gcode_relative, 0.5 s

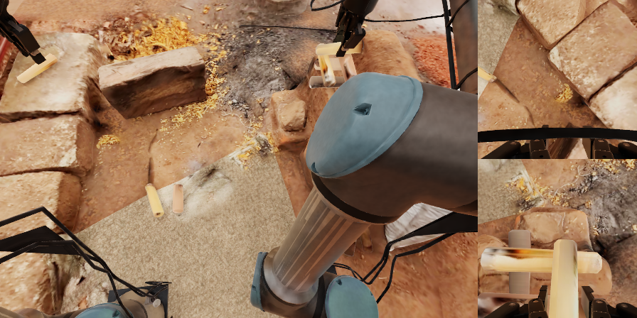R 648 -374 412, 0 -3 -100, 100 -5 0, 42. L 624 446 431, 0 0 -100, 61 79 0, 42. Camera 83 2 841, 45 -9 -89, -10 -99 5

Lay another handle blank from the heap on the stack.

T1 G91 G1 X-5.0 Y16.7 Z41.3 A0.0 B0.1 C1.3 S41.9
